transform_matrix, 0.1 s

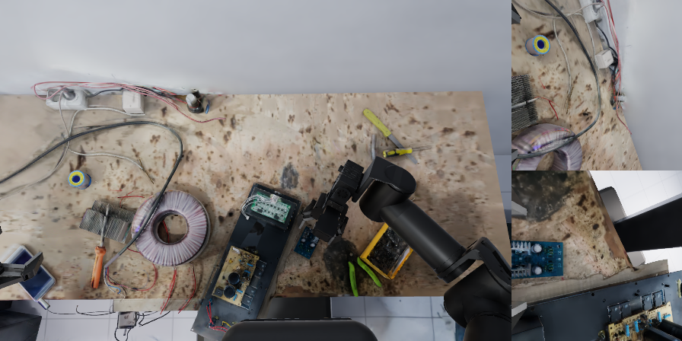R 276 -123 69, -49 24 -84, 49 87 -4, 80. L 255 535 256, 70 -41 -58, -50 -86 0, 107. Camera 212 39 1026, 24 0 -97, 0 -100 0
right matrix: -0.720 0.486 -0.494 0.276 0.424 0.873 0.241 -0.123 0.549 -0.036 -0.835 0.069; gripper: 0.080
left matrix: 0.504 -0.502 0.703 0.255 -0.294 -0.865 -0.407 0.535 0.812 -0.002 -0.583 0.256; gripper: 0.107

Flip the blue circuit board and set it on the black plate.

right matrix: -0.719 0.488 -0.495 0.273 0.423 0.872 0.245 -0.120 0.551 -0.033 -0.834 0.055; gripper: 0.062
